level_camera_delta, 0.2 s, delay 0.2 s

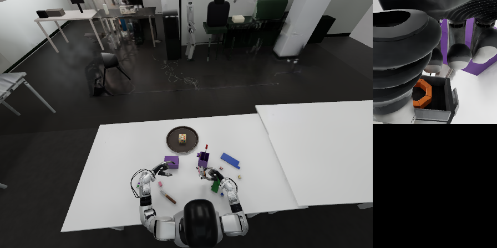R 106 956 370, -97 22 -5, 7 5 -100, 39, tips -8 -76 133, -9 -128 132, 4 -79 86, 19 -84 84, 33 -87 74. L -104 880 372, 90 41 -14, 21 -13 97, 59, tips -17 63 138, -18 136 134, -1 79 85, 14 83 83, 28 83 77. Camera 1062, -1 77 64, 100 2 0

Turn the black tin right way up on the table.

R458501484473510524461t500501500i500500500m500500500r500500500 L535521487475488476504t500500500i500500500
